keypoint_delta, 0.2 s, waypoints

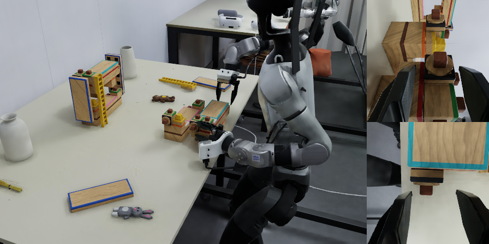R 151 569 1161, -17 90 -41, -93 -1 36, 41. L 44 560 944, -73 -1 68, 1 -100 -1, 42. Camera 638, 0 49 87, 100 0 0

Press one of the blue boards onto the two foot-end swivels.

R493487543506525564491505529 L504498495500502498500493499
